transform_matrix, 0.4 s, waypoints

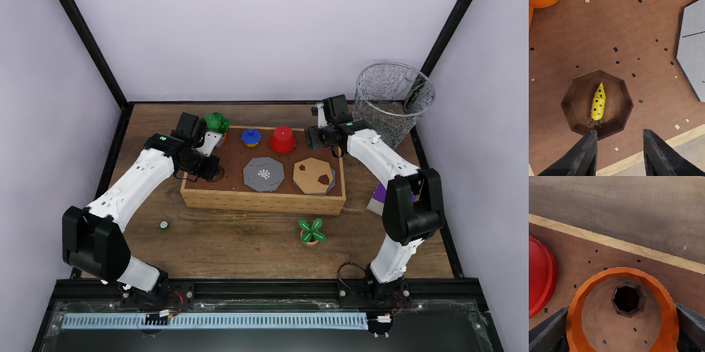R 452 -169 162, 60 16 -78, 26 -97 0, 64. L 321 157 172, 34 -27 -90, -42 -90 11, 30. Camera -177 4 938, 53 0 -85, -1 -100 0
right matrix: 0.757 0.259 0.600 0.452 0.201 -0.966 0.163 -0.169 0.622 -0.003 -0.783 0.162; gripper: 0.064
left matrix: 0.842 -0.416 0.344 0.321 -0.335 -0.903 -0.270 0.157 0.422 0.112 -0.900 0.172; gripper: 0.030

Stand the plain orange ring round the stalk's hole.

right matrix: 0.768 0.276 0.577 0.463 0.221 -0.961 0.165 -0.171 0.600 0.001 -0.800 0.160; gripper: 0.057
left matrix: 0.790 -0.530 0.308 0.324 -0.480 -0.848 -0.227 0.167 0.382 0.032 -0.924 0.165
